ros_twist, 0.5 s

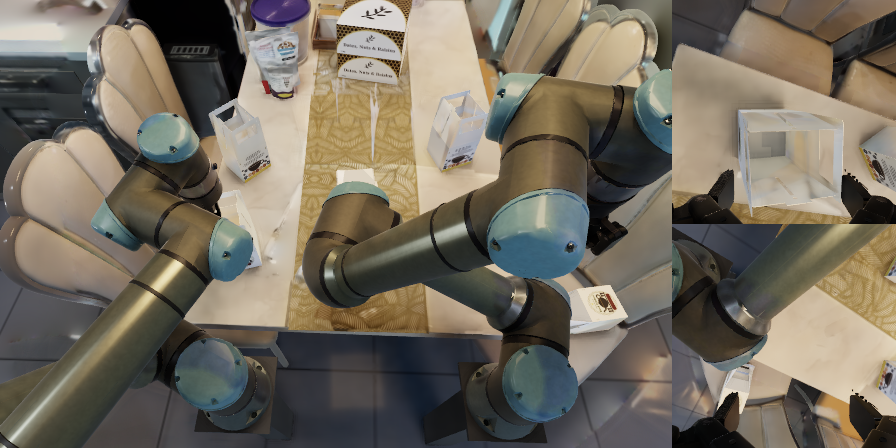R 212 -289 395, 23 -13 -96, 86 50 14, 88. L 325 331 242, 26 8 -96, 93 26 27, 87. Camera -146 49 942, 53 3 -85, 3 -100 -2

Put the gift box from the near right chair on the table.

right_twist: {linear: {x: 0.077, y: -0.132, z: 0.044}, angular: {x: -0.25, y: -0.10, z: 0.91}}
right_gripper: {position: 0.088}
left_twist: {linear: {x: 0.000, y: 0.000, z: 0.000}, angular: {x: 0.00, y: 0.00, z: 0.00}}
left_gripper: {position: 0.087}
